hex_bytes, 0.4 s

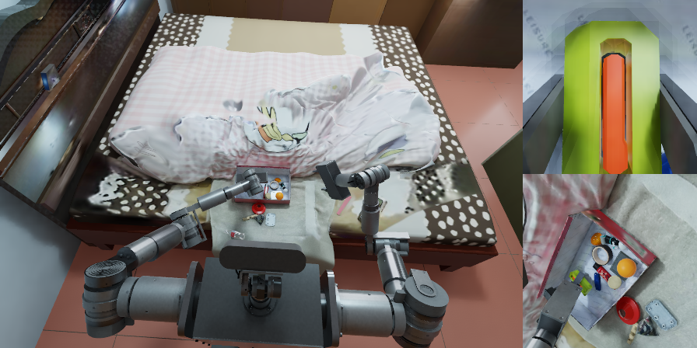R 270 991 639, -23 82 53, 45 57 -68, 80. L -17 1221 774, 6 90 44, 100 -8 3, 34. Camera 1263, 2 83 56, 100 -2 0

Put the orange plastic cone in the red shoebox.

8008008008008008000087F28366857E77F48066DE
